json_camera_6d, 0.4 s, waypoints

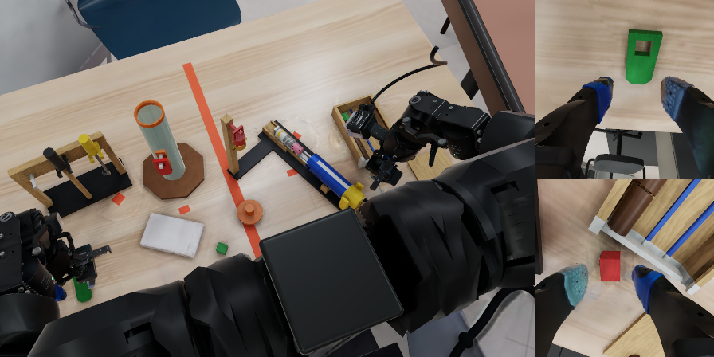R 216 -17 864, -8 37 93, 56 -75 34, 35. L -320 186 765, 4 56 83, 92 -35 19, 38. Camera 798, 0 -42 -91
{"right": {"position": [0.216, -0.017, 0.864], "rotation": [-0.822, -0.550, 0.150, 0.565, -0.750, 0.345], "gripper": 0.035}, "left": {"position": [-0.320, 0.186, 0.765], "rotation": [-0.395, -0.751, 0.529, 0.918, -0.348, 0.191], "gripper": 0.038}}

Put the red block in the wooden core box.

{"right": {"position": [0.215, -0.016, 0.865], "rotation": [-0.819, -0.552, 0.154, 0.569, -0.746, 0.346], "gripper": 0.035}, "left": {"position": [-0.319, 0.180, 0.753], "rotation": [-0.391, -0.753, 0.529, 0.919, -0.348, 0.183], "gripper": 0.039}}
